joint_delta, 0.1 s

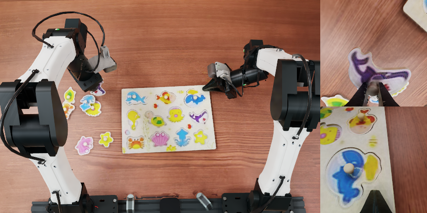R joints -3 132 81 -50 -55 -98, 372 -133 21, -6 83 -56, 100 2 -8, 0. L joints -1 119 88 -64 5 54, 370 235 63, -7 -9 -99, -80 -59 11, 10. Camera 12 19 880, 33 0 -94, -2 -100 -1

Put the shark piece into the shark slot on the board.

R501516490501552503500 L440451465522521352490
